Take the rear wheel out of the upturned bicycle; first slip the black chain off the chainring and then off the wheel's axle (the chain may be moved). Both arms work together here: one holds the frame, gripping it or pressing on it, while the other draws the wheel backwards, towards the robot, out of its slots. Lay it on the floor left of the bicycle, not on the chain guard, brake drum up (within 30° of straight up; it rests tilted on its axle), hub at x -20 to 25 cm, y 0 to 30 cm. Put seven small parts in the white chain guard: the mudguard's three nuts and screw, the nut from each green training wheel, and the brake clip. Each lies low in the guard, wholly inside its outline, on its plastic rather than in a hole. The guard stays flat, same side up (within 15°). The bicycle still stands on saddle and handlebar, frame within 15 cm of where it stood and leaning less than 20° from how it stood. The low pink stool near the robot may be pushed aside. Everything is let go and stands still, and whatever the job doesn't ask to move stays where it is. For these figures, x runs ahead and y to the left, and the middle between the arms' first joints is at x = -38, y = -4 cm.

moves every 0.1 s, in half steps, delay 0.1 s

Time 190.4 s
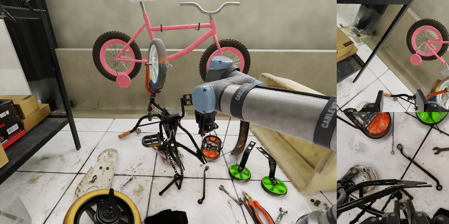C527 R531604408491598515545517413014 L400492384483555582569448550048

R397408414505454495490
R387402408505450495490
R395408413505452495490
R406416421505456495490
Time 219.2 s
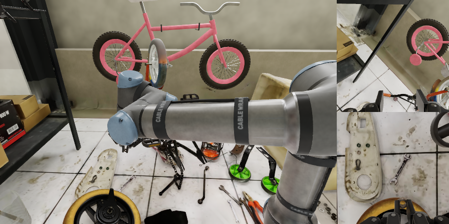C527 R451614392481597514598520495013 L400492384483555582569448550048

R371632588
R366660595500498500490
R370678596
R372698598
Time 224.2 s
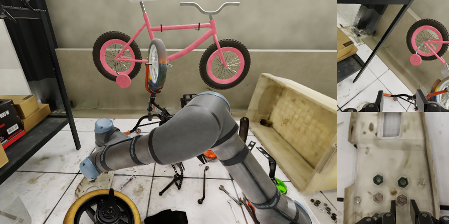C527 R414669419481597514598520497023 L400492384483555582569448550048

R515358492
R526352489500502500500
R557358477498508500500
R589366469496514497500
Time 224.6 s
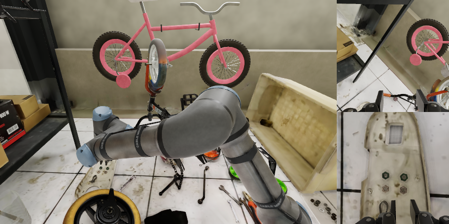C527 R415655418481597514598520497023 L400492384483555582569448550048

R616376461494518497500
R637384456495522495500
R610414464496518497500
R614416463497518496500
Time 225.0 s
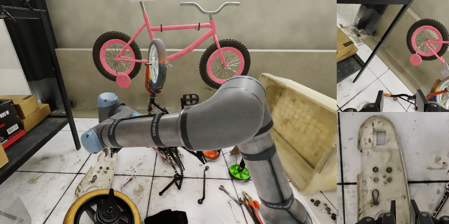C527 R427638414483598513598518490023 L400492384483555582569448550048

R618416461497518496500
R631408457495520495500
R641402454495522495500
R648398451495524495500
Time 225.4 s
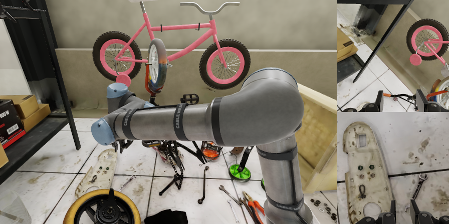C527 R441627409486598513597516482023 L400492384483555582569448550048

R616422463497518496500
R616420463497518496500
R620418462495518495500
R631410457495520495500
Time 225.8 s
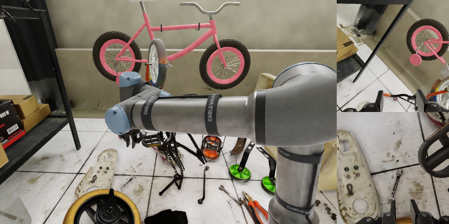C527 R457617404489599512595514474023 L400492384483555582569448550048

R641402454495522495500
R648398451495524495500
R614422461495518495500
R616422461495518495500
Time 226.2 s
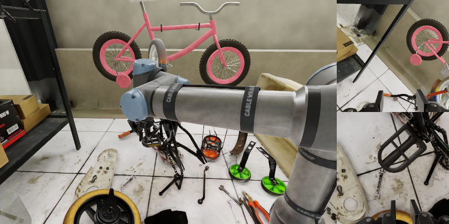C527 R473605399492599511593511465023 L400492384483555582569448550048

R620420460495520495500
R616420461495518495500
R612424462497518496500
R582442473498514498500
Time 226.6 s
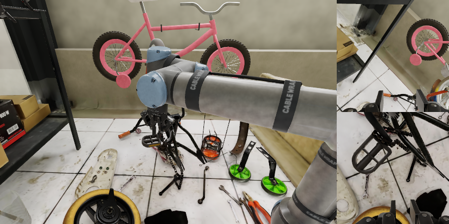C527 R487596394495599509590508458023 L400492384483555582569448550048

R553462483498508500500
R530478490
R515488496
R506494497
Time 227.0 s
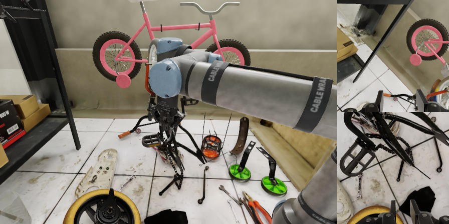C527 R495591392496600509588507454023 L400492384483555582569448550048

R504496499
R502496498
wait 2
R509504511502506500500
R532518545504524503500
R572542592505548505500
R624570642509576507500
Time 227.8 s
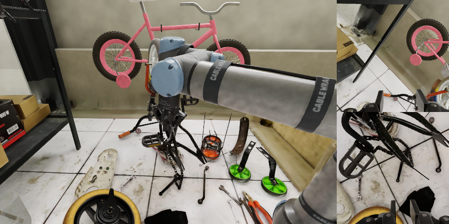C527 R496590393496599509587508451023 L400492384483555582569448550048

R684598682511604510500
R660584650509588507500
R709598659511602508500
R661572612509576505500
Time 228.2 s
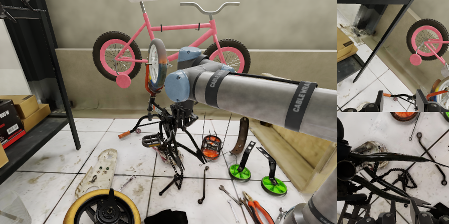C527 R513600412497599514564513424023 L400492384483555582569448550048

R712588621511592508500
R757598617515606508500
R716582591511586508500
R748588579513596508500
